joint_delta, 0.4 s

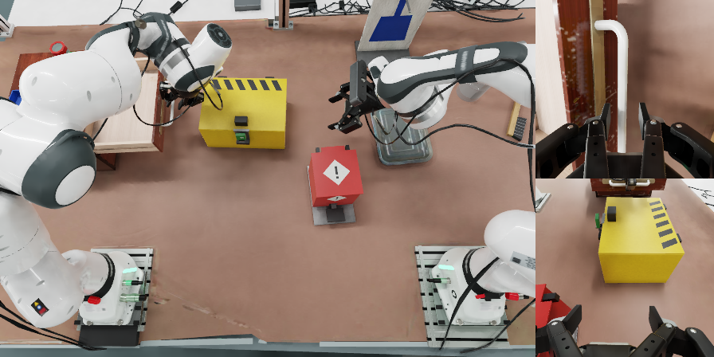R joints -41 31 76 -138 44 170 -102, 455 -149 171, 7 70 -71, 99 -10 0, 88. L joints -46 26 16 -108 24 111 -47, 521 341 153, 1 57 -82, 3 -82 -57, 34. Camera -39 5 1038, 32 4 -95, -1 -100 -5

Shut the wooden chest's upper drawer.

R500500500500500500500499 L508513497502489502514501
